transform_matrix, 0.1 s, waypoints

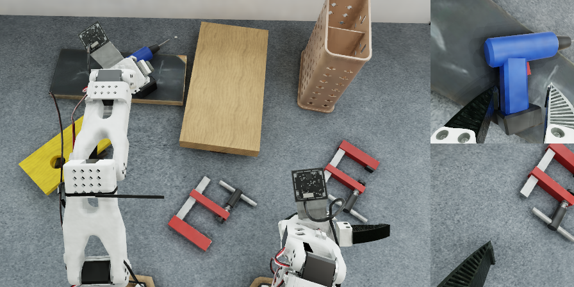R 128 -163 58, 55 -19 -81, 7 -96 27, 110. L 366 131 45, 59 2 -81, 48 -81 33, 39. Camera 3 5 560, 42 -3 -91, 3 -100 5
right matrix: 0.830 0.073 0.552 0.128 0.211 -0.959 -0.190 -0.163 0.516 0.275 -0.812 0.058; gripper: 0.110
left matrix: 0.648 0.484 0.587 0.366 0.585 -0.811 0.023 0.131 0.487 0.329 -0.809 0.045; gripper: 0.039

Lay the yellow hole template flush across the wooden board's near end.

left matrix: 0.648 0.470 0.599 0.349 0.576 -0.817 0.016 0.130 0.497 0.335 -0.800 0.074; gripper: 0.040
